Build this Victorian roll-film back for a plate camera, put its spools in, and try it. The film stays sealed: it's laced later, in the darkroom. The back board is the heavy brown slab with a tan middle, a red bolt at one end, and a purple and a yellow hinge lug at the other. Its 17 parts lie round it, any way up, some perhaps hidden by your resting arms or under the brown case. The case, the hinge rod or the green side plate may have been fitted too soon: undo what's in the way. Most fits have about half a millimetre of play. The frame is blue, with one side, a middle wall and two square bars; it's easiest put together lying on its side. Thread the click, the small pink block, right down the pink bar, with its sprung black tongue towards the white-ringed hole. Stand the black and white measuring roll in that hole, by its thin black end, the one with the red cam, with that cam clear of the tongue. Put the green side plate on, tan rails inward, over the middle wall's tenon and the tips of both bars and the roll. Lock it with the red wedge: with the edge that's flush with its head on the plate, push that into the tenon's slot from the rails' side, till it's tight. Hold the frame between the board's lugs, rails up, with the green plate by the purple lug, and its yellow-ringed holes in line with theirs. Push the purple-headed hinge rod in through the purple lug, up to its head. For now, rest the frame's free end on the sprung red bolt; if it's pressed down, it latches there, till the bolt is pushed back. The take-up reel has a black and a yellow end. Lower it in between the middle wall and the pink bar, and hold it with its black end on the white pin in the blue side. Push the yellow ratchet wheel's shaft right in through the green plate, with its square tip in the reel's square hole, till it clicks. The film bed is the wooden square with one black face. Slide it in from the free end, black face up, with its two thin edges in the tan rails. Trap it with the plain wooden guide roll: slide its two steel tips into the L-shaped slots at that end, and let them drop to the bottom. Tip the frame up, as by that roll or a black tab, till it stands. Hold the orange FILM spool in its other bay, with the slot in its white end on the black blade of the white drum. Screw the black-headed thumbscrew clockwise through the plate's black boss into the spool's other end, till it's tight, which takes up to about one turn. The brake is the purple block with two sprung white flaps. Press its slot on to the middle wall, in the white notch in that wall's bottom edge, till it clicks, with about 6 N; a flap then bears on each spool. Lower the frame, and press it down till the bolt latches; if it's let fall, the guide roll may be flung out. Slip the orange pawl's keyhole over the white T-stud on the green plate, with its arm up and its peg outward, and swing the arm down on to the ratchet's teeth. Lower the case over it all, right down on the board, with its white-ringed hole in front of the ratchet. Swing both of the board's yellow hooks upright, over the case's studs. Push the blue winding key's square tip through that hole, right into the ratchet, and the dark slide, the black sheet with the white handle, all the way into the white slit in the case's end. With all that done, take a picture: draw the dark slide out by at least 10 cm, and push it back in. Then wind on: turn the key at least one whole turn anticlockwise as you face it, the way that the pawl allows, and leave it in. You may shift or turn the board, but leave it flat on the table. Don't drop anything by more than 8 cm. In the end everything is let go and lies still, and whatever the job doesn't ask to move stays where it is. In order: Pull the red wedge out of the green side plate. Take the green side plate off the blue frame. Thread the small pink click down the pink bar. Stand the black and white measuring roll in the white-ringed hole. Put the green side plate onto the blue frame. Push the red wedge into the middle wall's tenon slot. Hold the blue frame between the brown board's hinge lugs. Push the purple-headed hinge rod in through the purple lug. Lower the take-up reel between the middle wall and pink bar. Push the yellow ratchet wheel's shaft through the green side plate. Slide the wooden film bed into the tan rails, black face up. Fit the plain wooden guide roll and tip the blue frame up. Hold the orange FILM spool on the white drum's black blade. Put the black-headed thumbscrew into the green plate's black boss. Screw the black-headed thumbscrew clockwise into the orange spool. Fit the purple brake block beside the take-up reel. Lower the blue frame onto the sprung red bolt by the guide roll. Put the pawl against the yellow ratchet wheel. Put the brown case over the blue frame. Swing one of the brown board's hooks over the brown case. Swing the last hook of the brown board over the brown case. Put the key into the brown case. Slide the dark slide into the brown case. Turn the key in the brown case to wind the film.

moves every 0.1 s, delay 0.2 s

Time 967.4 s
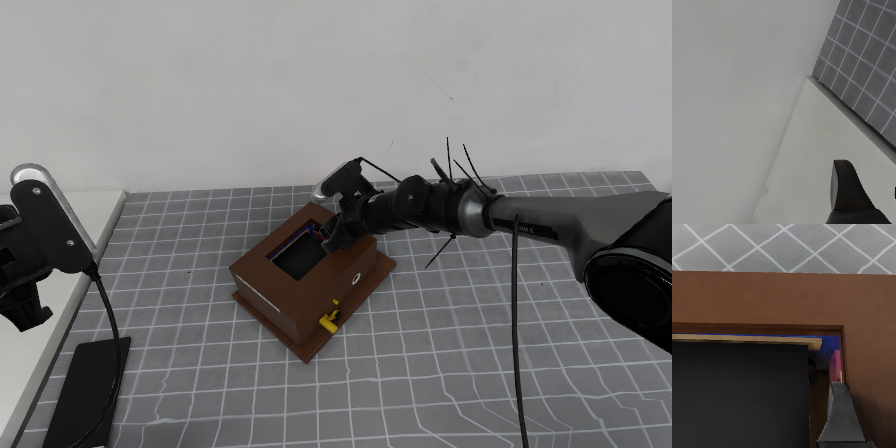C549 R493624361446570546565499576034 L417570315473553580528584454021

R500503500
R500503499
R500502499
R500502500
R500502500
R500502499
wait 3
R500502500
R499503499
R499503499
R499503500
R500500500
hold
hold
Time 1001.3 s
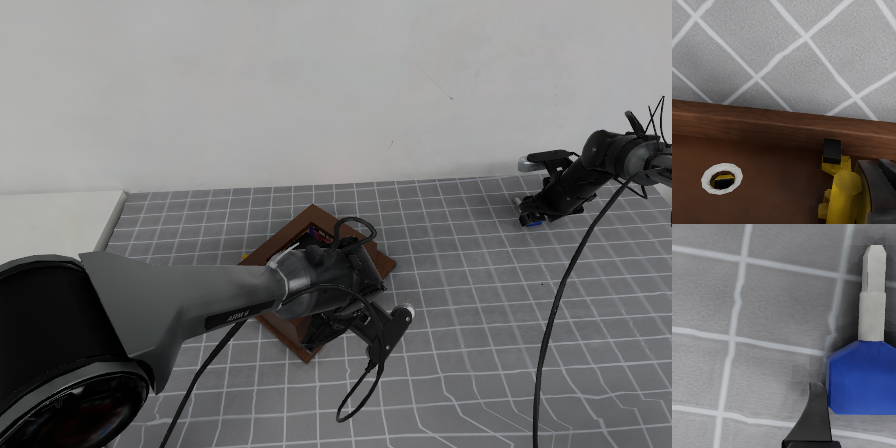C549 R598645379495596527598499521053 L494636321491595528436516425000

R496502505
R496502505
R496502504
R496502504
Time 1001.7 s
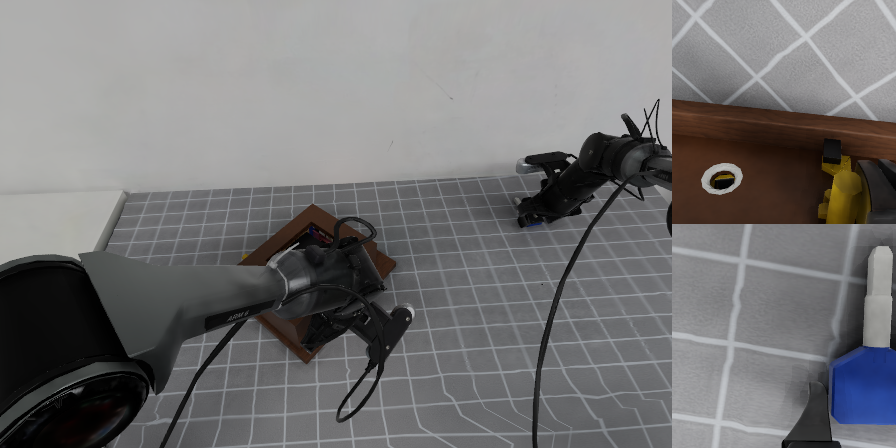C549 R598646379495596527598499521053 L494636321491595528436516425000

R496502504
R496503503
R496502503
R496502503
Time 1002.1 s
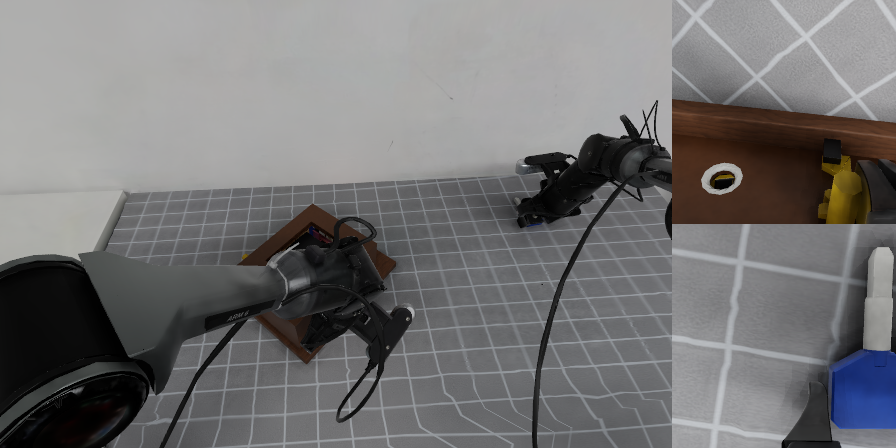C549 R598646380495596527598499521053 L494636321491595528436516425000

R496502503
R496502502
R496502502
R496502502
R497502501
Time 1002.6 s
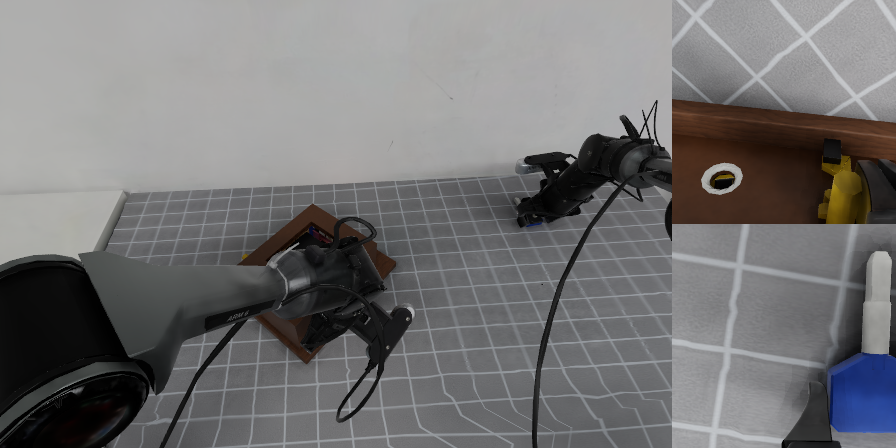C549 R598646380495596528598499521053 L494636321491595528436516425000

R498502500
R499502500
R499502499
R500502499
R500502499
R500502499
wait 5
R500500499499501501500
R500499498
hold
R500500498
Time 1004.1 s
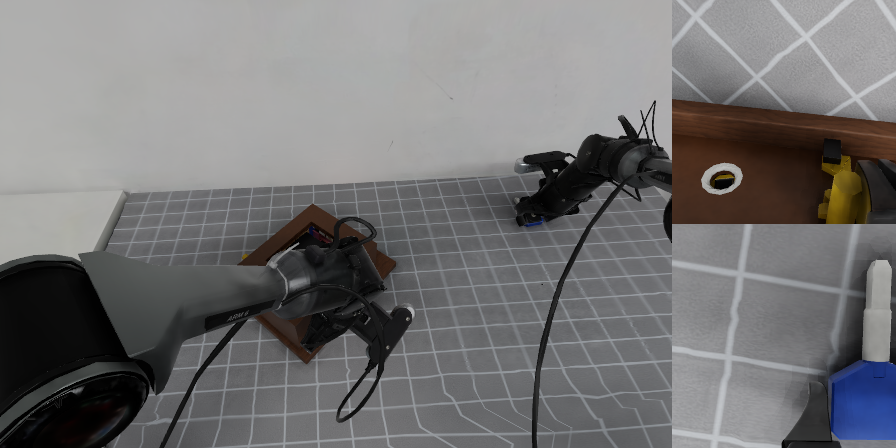C549 R597646381495596529598498520053 L494636321491595528436516425000

R499500498
R499500498
R499499498
R499500498
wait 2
R500499499500500500460
R500499499500500500460
R501500500500500500461
R502500499500500499461
